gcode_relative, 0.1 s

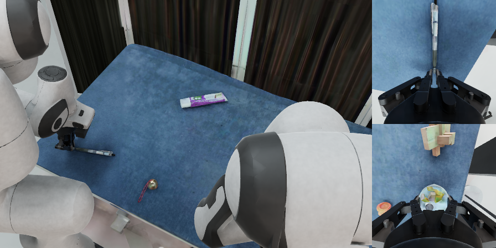R 280 -97 35, -1 -1 -100, -99 -12 1, 57. L 286 475 23, -4 12 -99, -96 -29 0, 9. Camera -125 -158 986, 54 28 -79, 46 -89 0

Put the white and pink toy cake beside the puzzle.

T1 G91 G1 X-0.1 Y0.1 Z-1.8 A0.0 B0.0 C0.0 S16.9
T2 G91 G1 X0.0 Y0.0 Z0.0 A0.0 B0.0 C0.0 S0.0
